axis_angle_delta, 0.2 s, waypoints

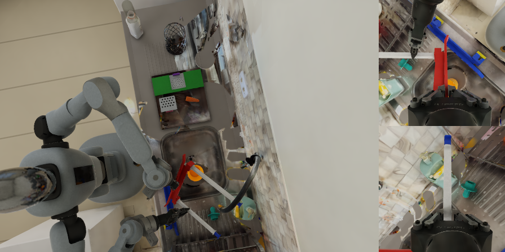R 484 -274 171, 83 1 -55, -42 -65 -64, 18. L 455 -125 245, 15 -27 -95, -63 71 -30, 7. Camera 537 16 1456, 3 9 -100, 98 -19 1

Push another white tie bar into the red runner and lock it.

right position: -0.1 0.0 -0.1; rotation: 0.72 -0.61 0.33 4.5; gripper: 0.0
left position: 0.5 0.2 -0.3; rotation: -0.65 0.67 -0.36 2.7; gripper: 0.0
